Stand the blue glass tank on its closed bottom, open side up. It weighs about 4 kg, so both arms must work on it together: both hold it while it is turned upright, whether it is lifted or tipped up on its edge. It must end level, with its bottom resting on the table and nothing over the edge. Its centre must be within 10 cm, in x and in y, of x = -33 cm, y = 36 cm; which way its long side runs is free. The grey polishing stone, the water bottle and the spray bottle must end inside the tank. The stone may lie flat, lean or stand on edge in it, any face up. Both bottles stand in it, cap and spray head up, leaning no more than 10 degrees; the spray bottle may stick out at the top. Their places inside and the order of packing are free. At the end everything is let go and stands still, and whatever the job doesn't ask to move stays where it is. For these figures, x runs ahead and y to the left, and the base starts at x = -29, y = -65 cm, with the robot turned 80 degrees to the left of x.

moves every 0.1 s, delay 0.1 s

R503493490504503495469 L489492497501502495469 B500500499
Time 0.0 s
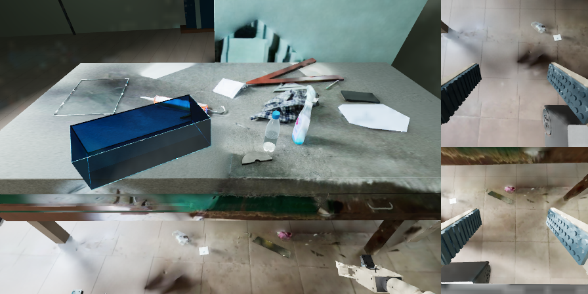C544 R609700311502585553600499497077e614632201 L388721292498587550600501501077e379630191 E500544

R506485480508506491469 L479485495503503490469
R504481474510505493478e493491454 L470480493502503491478
R505477473513503494500e495485448 L465476492501502492500
R507476472514500496500 L462475493501500493500
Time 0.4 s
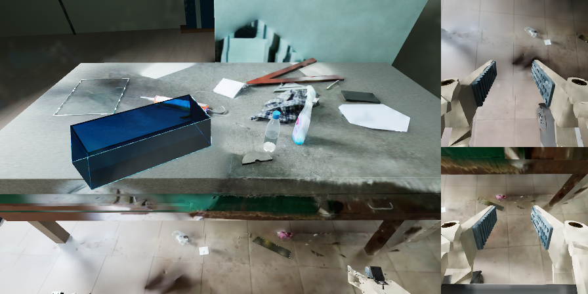C544 R613691302517573566599487489045e610628186 L376712290514584553599486497045e358621189 E500544

R508477470513499498500 L459476493500500494500
R512477469511496500500 L459476494498498494500
R512478467509492504500 L458476494497496494500
R517477468506490507500 L461475496495494495500
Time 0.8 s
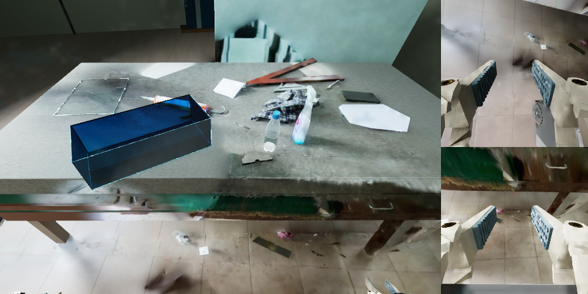C544 R617679289510559580599491494045e615615164 L359701288521582553597474502045e336603191 E500544

R520477468503488510500 L462475496493493496500
R520476470500487511500 L468473499489492497500
R520476471498487511500 L473473501485492500500
R520476475496488510500 L485473507485496501500
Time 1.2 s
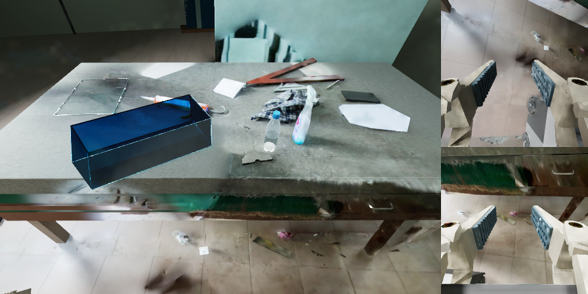C544 R624668276484557581599509513045e637594155 L344689287518590540594472520045e322583203 E500544

R518476478493488510500 L493473511484500502500
R514476483491488509500 L504471513486500501500
R511476486489489507500 L512469514489500500500
R506475491488489506500 L520467510491500497500
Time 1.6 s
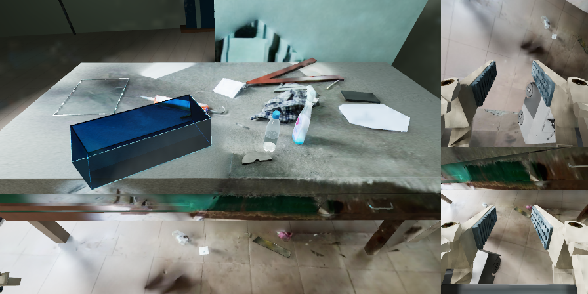C544 R631657268462563568593526527045e661568163 L346677292517597519594478526045e318569221 E500544

R502474496487489505500 L525465507492499496500
R497474503486489504500 L530466505492497496500
R493474509486489504500 L534468502491496496500
R486475517487488503500 L537471500491496495500
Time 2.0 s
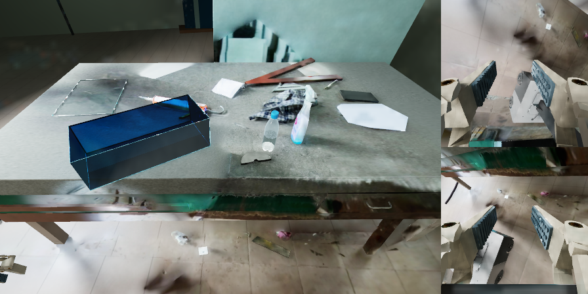C544 R630645269447571546585540535045e674545186 L359662293524597506591475534045e320556234 E500544

R482477525488488502500 L538474499491497493500
R479477529488488502500 L538475497491498494500
R477476531488487502500 L538475497492499495500e514482521
R476476532488488500500 L539476496493501497500e517483522
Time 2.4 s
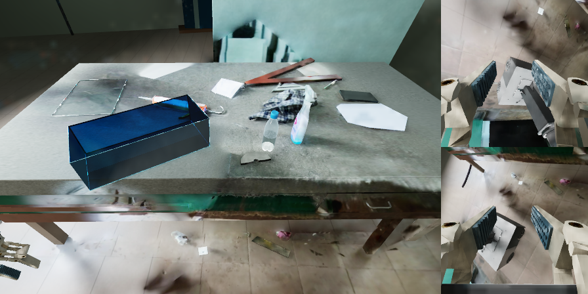C544 R621634281438575521575551542045e677533215 L377650292534594494587472541045e327542248 E500544

R475476532487489497500 L540476496493502499500
R473475530487491493500 L538475497493502502500
R471474529488493490500 L538476497494503504500
R471474529489496488500 L539476497496504504500
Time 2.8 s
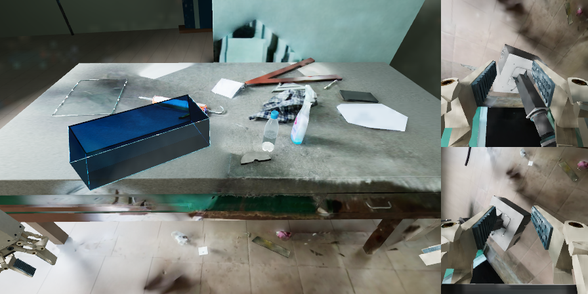C544 R609623294444583496575553540045e669528241 L395639290532593483588477541045e339531259 E500544

R470475527490498486500 L539476497497504505500
R469475525492499485500 L539476497497504506500
R468475524494500484500 L539475498498504505500e538481516
R467475522495502483500 L539475499499504506500e539482513
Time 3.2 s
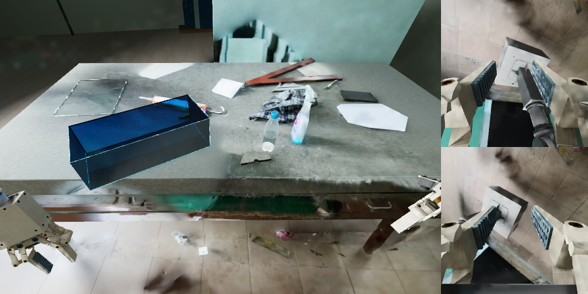C544 R596612305464592483585539534045e647518262 L413628289523595478592486536045e356520267 E500544

R466475522496503483500 L540476499499504506500
R465476520498503483500 L540476499501505506500
R465476519500504483500 L540476500502506506500
R471479516500504483500 L532479499503507507500
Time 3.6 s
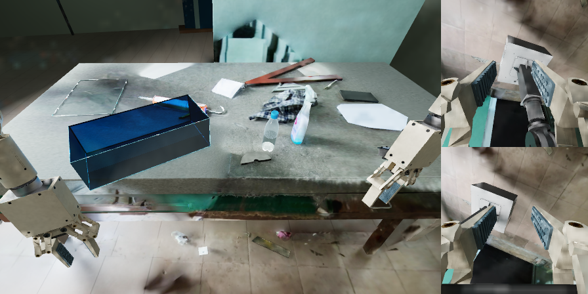C544 R581601314489597480595516527045e620512273 L430617288513596477595495530045e374513271 E500544

R476484511500503483500 L527483500505507507500
R487492505500501491500 L514492500503504504500e516500503
R496499501 L503499500e498507505
hold
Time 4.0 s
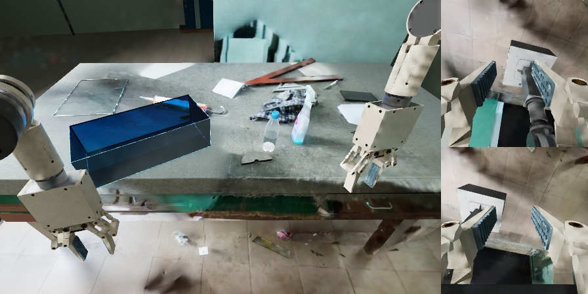C544 R575596317503598481597502525045e602512277 L437612288505598480597500523045e384510271 E500544

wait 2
B505502501
B509504502
B514506502
B517507503
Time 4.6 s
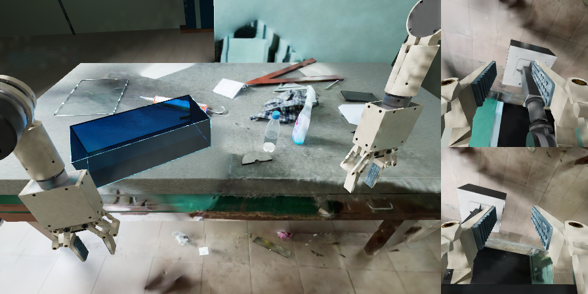C544 R574596318503598481597502525045e602512278 L437612289505598480597500523045e384511273 E500544

B518508503
B518508503
B518508503
B518508504
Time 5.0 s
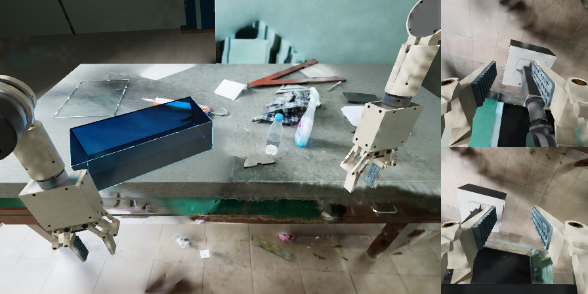C543 R573596322503598481597502524045e601512281 L435612293505598480597500523045e382511277 E500544

B518508504
B518508504
B518508504
B518508504
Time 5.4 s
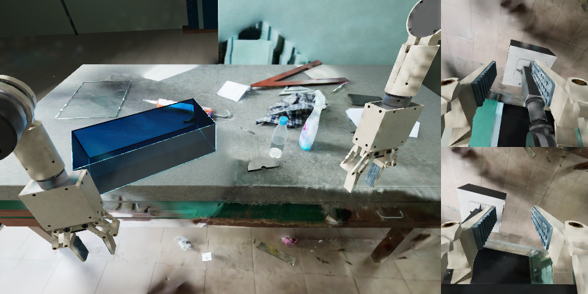C543 R577598321503598481597502526045e605513281 L439613291505598480597500524045e386512274 E500544

B519509504
B519509504
B519509504
B518508504
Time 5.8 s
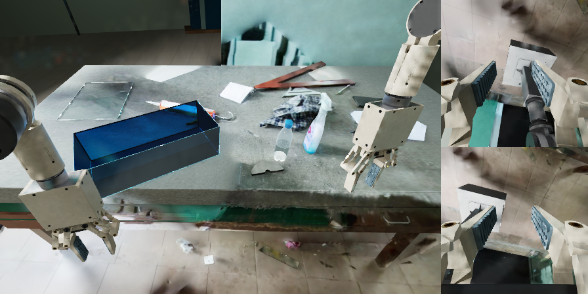C542 R576594324503598481597502524045e603510283 L438610295505598480597500523045e385508279 E500544

B518508504
B518508504
B518508504
B518508504
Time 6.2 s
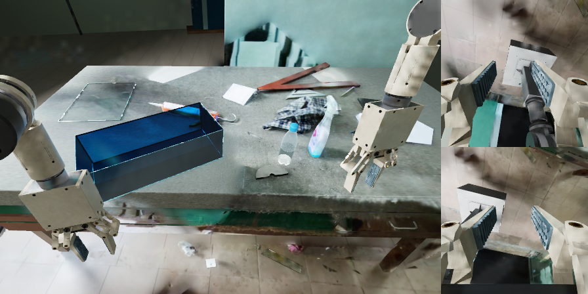C545 R576598317503598481597502524045e604514276 L439614288505598480597500523045e386512272 E500544

B518508504
B518508504
B518508503
B518508503
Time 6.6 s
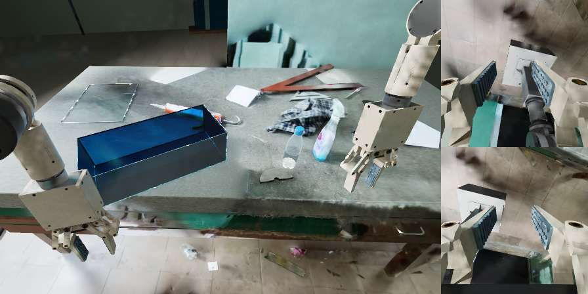C543 R577598317503598481597502524045e604514277 L439614288505598480597500523045e386512272 E500544

B519508504
B519508504
B519508504
B518508504
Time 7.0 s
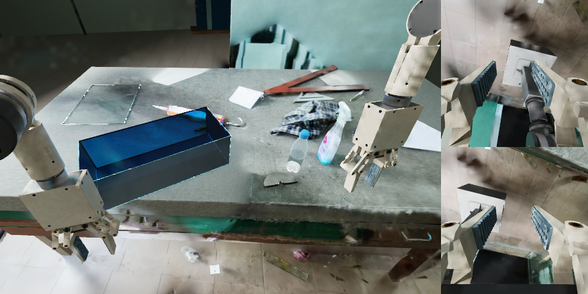C544 R574596319503598481597502524045e602512278 L437612290505598480597500523045e384511274 E500544

B518508504
B518508504
B518508504
B518509504
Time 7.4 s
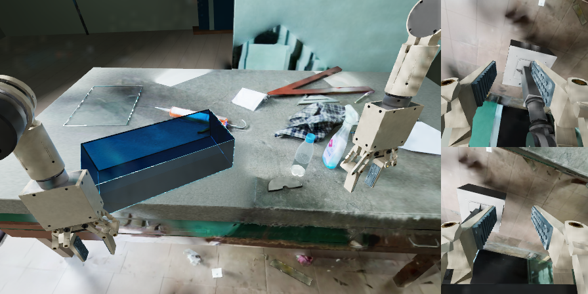C544 R572599321503598481597502524045e600515280 L435615292505598480597500523045e382513276 E500544

B518509504
B518508504
B518508504
B519508504
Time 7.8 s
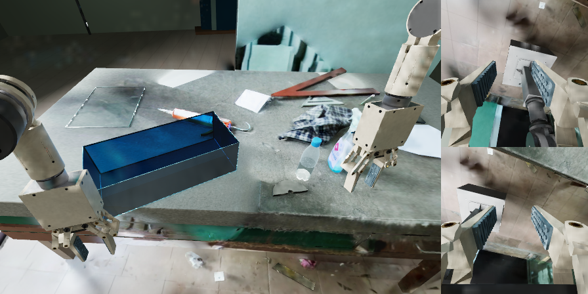C545 R575599320503598481597502525045e603515280 L438615290505598480597500524045e385513273 E500544

B519508503
B519508503
B518508503
B518508504
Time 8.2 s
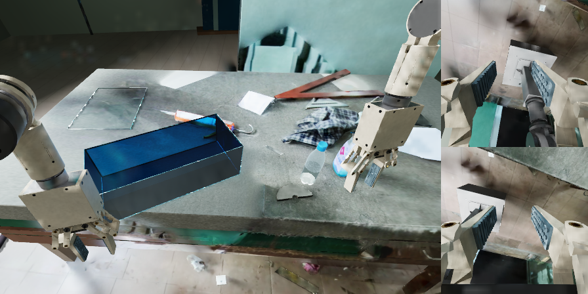C543 R574597318502598481597502524045e602513277 L436613289505598480597500523045e383512273 E500544

B518508504
B518508504
B518508504
B518508504
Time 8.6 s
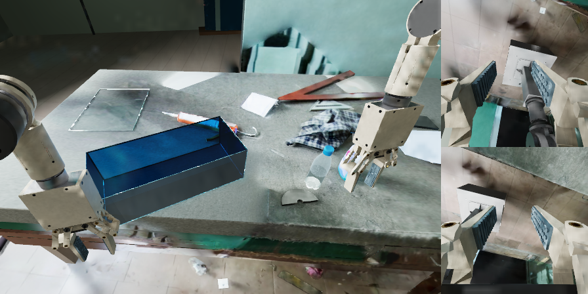C544 R577596317503598481597502525045e604512277 L439612288505598480597500524045e386510272 E500544

B518508504
B519508504
B519508504
B519508504
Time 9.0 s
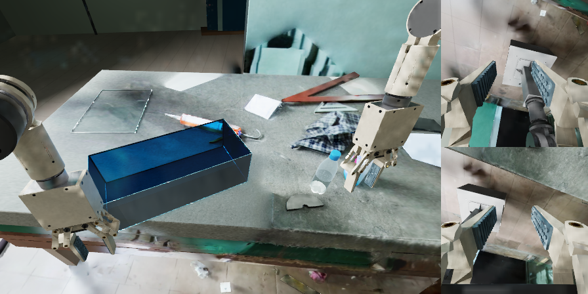C544 R575598320503598481597502524045e602514279 L437614291505598480597500523045e384512275 E500544

B518509504
B518509504
B518508504
B518508504
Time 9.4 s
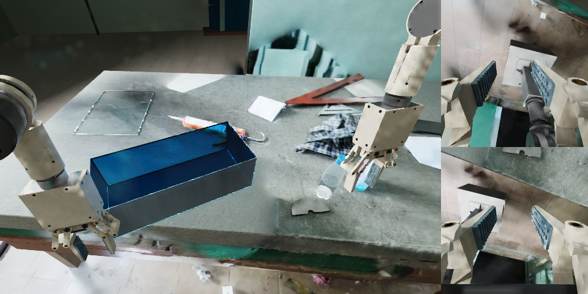C544 R576596321503598481597502526045e604512281 L438612290505598480597500525045e386510274 E500544

B518508504
B518508504
B518508504
B519508503
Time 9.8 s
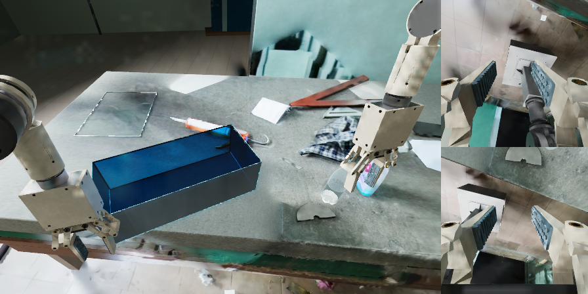C544 R576596319503598481597502524045e604512278 L438612291505598480597500523045e385510275 E500544

B519508503
B519508504
B518508504
B518508504
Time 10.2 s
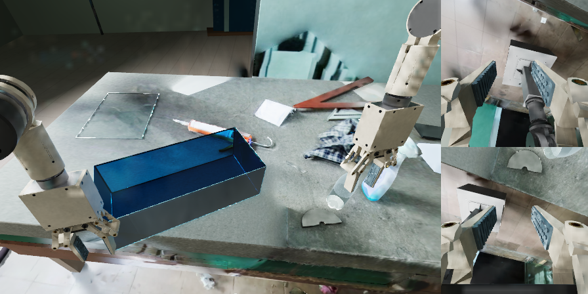C543 R580596318503598481597502525045e608511277 L442611288505598480597500524045e390510271 E500544

B518508504
B518508504
B518508504
B518508504
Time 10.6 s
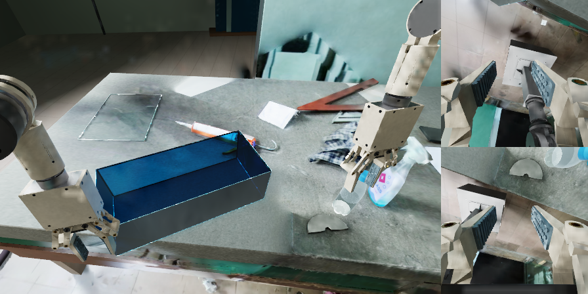C544 R576596319503598481597502525045e603512278 L438612290505598480597500524045e385510273 E500544

B518508504
B519508504
B519508504
B519508504
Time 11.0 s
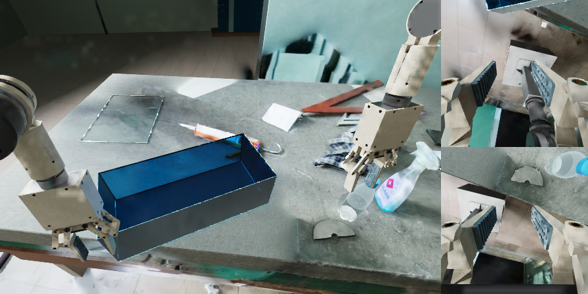C543 R574596320503598481597502526045e602512279 L436612289505598480597500525045e383510272 E500544

B518508503
B518508503
B518508504
B518508504
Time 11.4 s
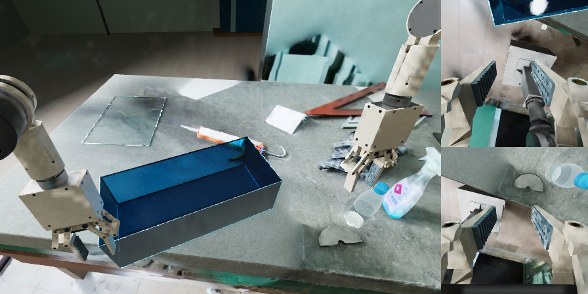C543 R574596320503598481597502524045e602512279 L437612291505598480597500523045e384510275 E500544

B518508504
B518508504
B518508504
B519508504
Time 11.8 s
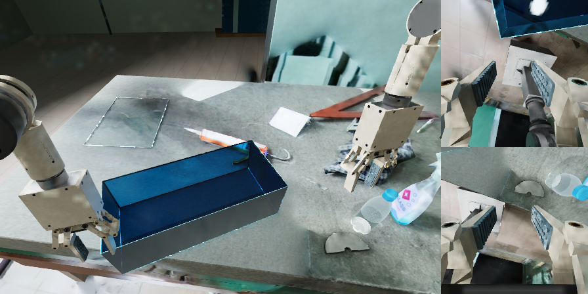C543 R577595320503598481597502525045e605510279 L440611291505598480597500524045e387509274 E500544

B519508504
B519508504
B519508504
B518508504
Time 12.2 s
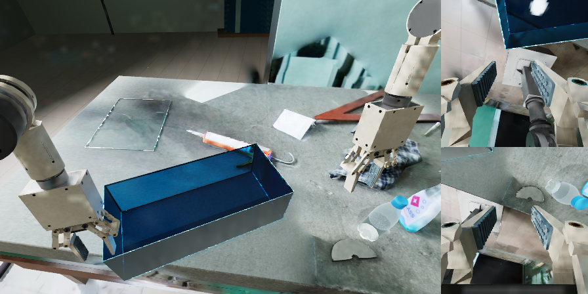C544 R577598322503598481597502525045e605513281 L439613292505598480597500524045e387512276 E500544

B518508504
B518508503
B518508503
B518508504
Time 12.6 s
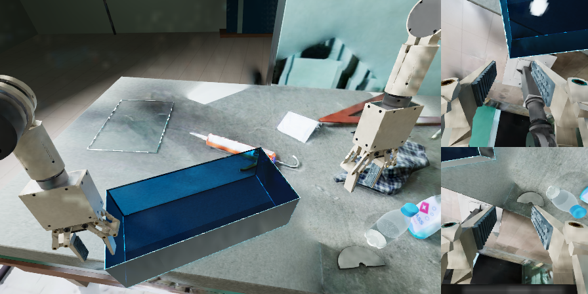C544 R576596322503598481597502524045e603512281 L438612293505598480597500523045e385511277 E500544

B518508504
B518508504
B519508504
B519508504
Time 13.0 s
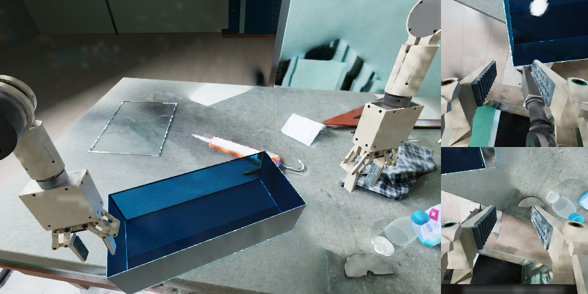C543 R579597319503598481597502525045e606513278 L441613290505598480597500524045e388512273 E500544

B519508504
B518508504
B518508504
B518508503
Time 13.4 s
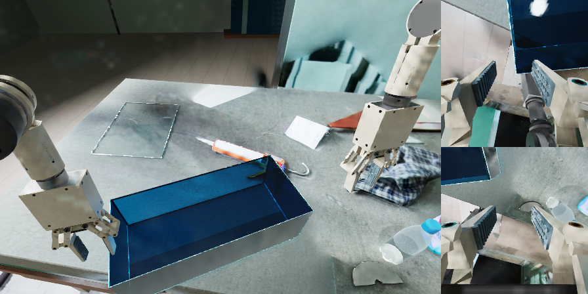C543 R574595320502598481597502524045e601511279 L436611292505598480597500523045e383510276 E500544

B518508504
B519508504
B519508504
B519508504
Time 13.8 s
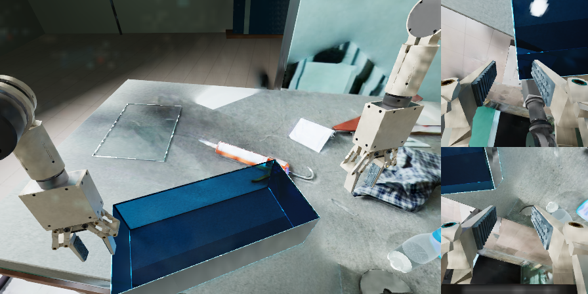C544 R577598319503598481597502525045e605514279 L439614290505598480597500524045e387512273 E500544

B518508504
B518508504
B518508504
B518508504
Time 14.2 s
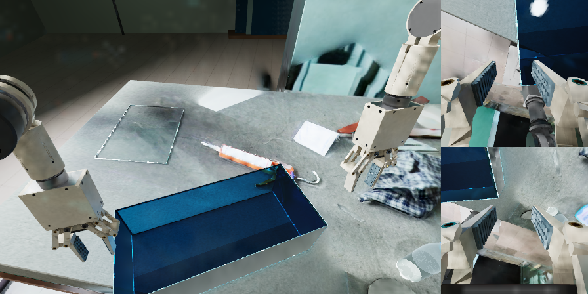C544 R574596319503598481597502525045e602512278 L437612288505598480597500524045e384511272 E500544

B519508504
B519508503
B519508504
B518508504
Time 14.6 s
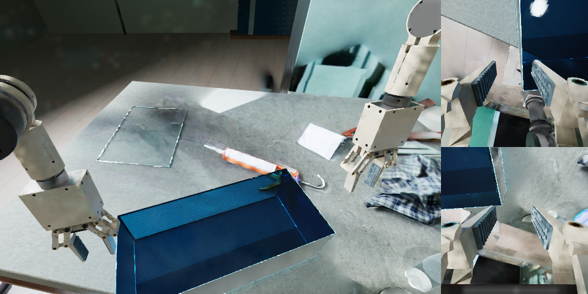C543 R574597320503598481597502525045e602512279 L436612290505598480597500524045e383511273 E500544

B518508504
B518508504
B518508504
B518508503
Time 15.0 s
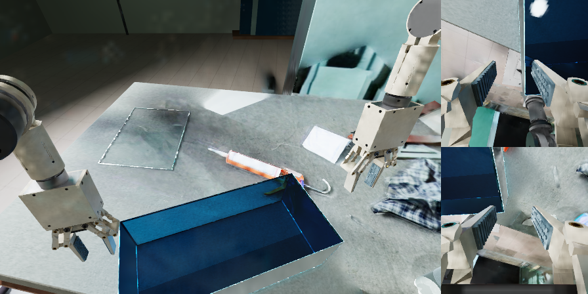C543 R577595320503598481597502525045e605511279 L440611289505598480597500524045e387509273 E500544

B518508503
B518508504
B519508504
B519508504
